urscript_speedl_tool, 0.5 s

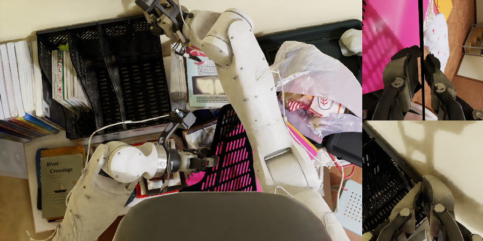R -85 756 436, -75 45 49, 54 -1 84, 0. L 80 847 82, 86 51 6, 51 -82 -25, 3. Camera 1070, 0 98 21, 100 0 0

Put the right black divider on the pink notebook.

speedl(in_tool([0.000, 0.000, 0.000, 0.00, 0.00, 0.00]), a=5) # right
rq_move(255) # right
speedl(in_tool([-0.019, 0.020, 0.116, -0.11, -0.22, -0.14]), a=5) # left
rq_move(255) # left
